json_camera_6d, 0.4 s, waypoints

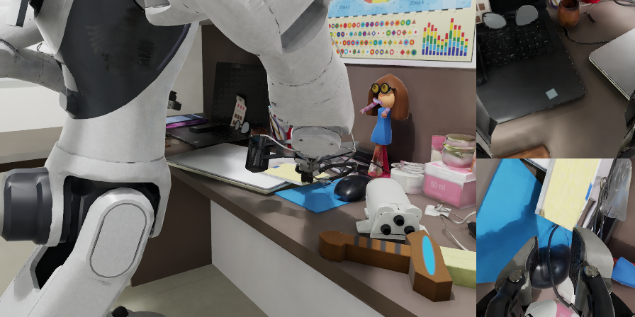R 146 23 905, 6 35 94, 15 -93 34, 28. L -185 -172 1334, 93 21 31, 26 27 -93, 120. Camera 337, 0 -96 -27
{"right": {"position": [0.146, 0.023, 0.905], "rotation": [-0.988, -0.117, 0.106, 0.146, -0.930, 0.338], "gripper": 0.028}, "left": {"position": [-0.185, -0.172, 1.334], "rotation": [0.276, -0.942, -0.194, 0.255, 0.266, -0.930], "gripper": 0.120}}

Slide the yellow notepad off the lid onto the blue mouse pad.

{"right": {"position": [0.145, 0.044, 0.909], "rotation": [-0.999, -0.040, 0.005, 0.040, -0.978, 0.205], "gripper": 0.028}, "left": {"position": [-0.185, -0.172, 1.334], "rotation": [0.276, -0.942, -0.194, 0.255, 0.266, -0.930], "gripper": 0.120}}
